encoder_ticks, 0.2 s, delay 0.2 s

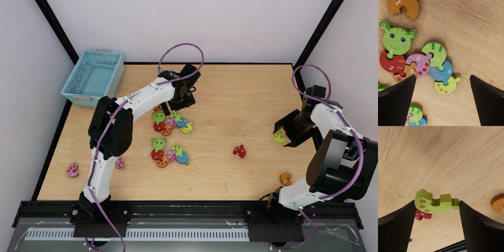R joints -19 90 59 -48 -1 40, 274 -374 84, 19 -5 -98, -84 -52 -14, 61. L joints -37 126 106 -52 -22 -59, 408 43 92, 47 14 -87, 42 -91 8, 79. Camera -119 -3 849, 50 0 -86, 0 -100 0
1834,3071,2721,1500,2042,2498,61,1625,3477,3254,1455,1797,1373,79

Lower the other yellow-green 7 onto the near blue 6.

1933,2966,2642,1522,2030,2428,48,1717,3414,3189,1570,1888,1673,73
